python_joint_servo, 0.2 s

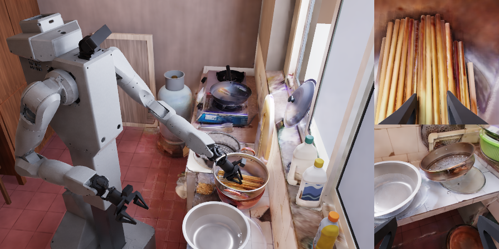R joints 30 -4 -3 127 -4 -27 1, 451 -247 285, 93 1 -36, 2 -100 2, 89. L joints 19 28 -30 -75 56 31 -33, 713 286 133, 70 12 -71, 18 -98 1, 32. Torso joints -123. Base. Head 18 54. Camera 1036 -970 1358, -37 74 -56, 89 45 0
right.servo_j([0.524, -0.077, -0.049, 2.208, -0.068, -0.478, 0.014])
right.gripper.move(0.089)
left.servo_j([0.334, 0.482, -0.518, -1.312, 0.979, 0.533, -0.569])
left.gripper.move(0.032)
torso.move(-0.123)
base.move(0.000, 0.000, 0.000)
head.move(0.311, 0.951)

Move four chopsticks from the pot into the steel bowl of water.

left.servo_j([0.335, 0.482, -0.519, -1.311, 0.979, 0.531, -0.569])
left.gripper.move(0.031)
